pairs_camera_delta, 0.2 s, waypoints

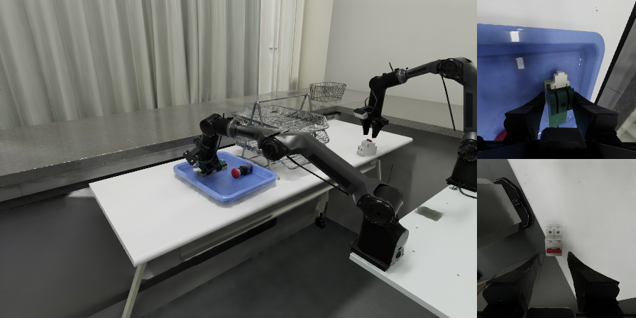R 575 -111 1224, 1 92 39, -27 -37 89, 47. L -127 29 1053, -20 65 74, -60 -68 43, 50. Camera 472, 0 -92 -39

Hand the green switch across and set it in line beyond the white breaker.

R: position x=-13 y=-10 z=-9 rotation rx=+1.4 ry=-1.9 rz=+1.9 grip=+1 | L: position x=+4 y=-2 z=-5 rotation rx=-0.5 ry=+0.2 rz=-0.6 grip=-23
